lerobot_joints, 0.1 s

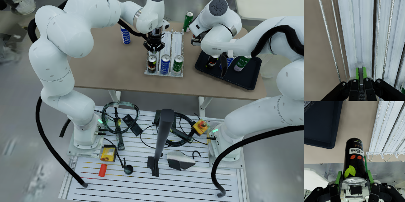R joints 29 -15 -5 -140 -34 151 -126, 525 -199 186, 56 -3 -83, 4 100 -1, 53. L joints -20 11 -18 -116 0 124 -38, 443 57 52, -8 1 -100, -1 -100 0, 10. Camera -305 16 907, 43 3 -90, 8 -100 1
{"right_j1.pos": 28.7, "right_j2.pos": -15.2, "right_j3.pos": -4.9, "right_j4.pos": -139.8, "right_j5.pos": -34.2, "right_j6.pos": 151.2, "right_j7.pos": -126.3, "right_grip.pos": 63, "left_j1.pos": -19.6, "left_j2.pos": 11.3, "left_j3.pos": -18.4, "left_j4.pos": -116.3, "left_j5.pos": 0.3, "left_j6.pos": 123.9, "left_j7.pos": -38.2, "left_grip.pos": 11}

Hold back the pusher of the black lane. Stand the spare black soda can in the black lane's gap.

{"right_j1.pos": 29.9, "right_j2.pos": -22.3, "right_j3.pos": -5.4, "right_j4.pos": -146.0, "right_j5.pos": -32.8, "right_j6.pos": 151.1, "right_j7.pos": -129.4, "right_grip.pos": 15, "left_j1.pos": -19.3, "left_j2.pos": 14.1, "left_j3.pos": -17.6, "left_j4.pos": -112.4, "left_j5.pos": 1.4, "left_j6.pos": 123.1, "left_j7.pos": -37.4, "left_grip.pos": 0}
